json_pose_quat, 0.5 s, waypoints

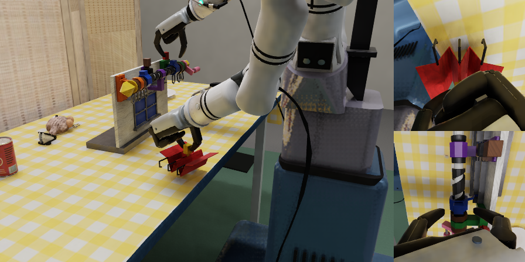R 431 -67 238, 0 1 -100, 100 4 0, 43, tips -7 68 134, -6 132 141, -14 89 85, -32 88 81, -51 93 79. L 250 217 72, -16 -47 -87, 95 -32 0, 14, tips 13 77 132, 15 115 138, 20 86 84, 37 87 77, 55 94 72. Camera -49 878 391, 36 -86 -35, -92 -39 0
{"right": {"position": [0.431, -0.067, 0.238], "rotation": [0.004, -0.694, -0.720, -0.001], "gripper": 0.043, "thumb": [-0.007, 0.068, 0.134], "index": [-0.006, 0.132, 0.141], "middle": [-0.014, 0.089, 0.085], "ring": [-0.032, 0.088, 0.081], "little": [-0.051, 0.093, 0.079]}, "left": {"position": [0.250, 0.217, 0.072], "rotation": [0.152, 0.784, 0.564, -0.210], "gripper": 0.014, "thumb": [0.013, 0.077, 0.132], "index": [0.015, 0.115, 0.138], "middle": [0.020, 0.086, 0.084], "ring": [0.037, 0.087, 0.077], "little": [0.055, 0.094, 0.072]}}

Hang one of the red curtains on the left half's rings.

{"right": {"gripper": 0.050, "thumb": [-0.007, 0.069, 0.134], "index": [-0.006, 0.131, 0.141]}, "left": {"position": [0.250, 0.217, 0.096], "rotation": [0.151, 0.784, 0.564, -0.211], "gripper": 0.000, "little": [0.056, 0.094, 0.073]}}
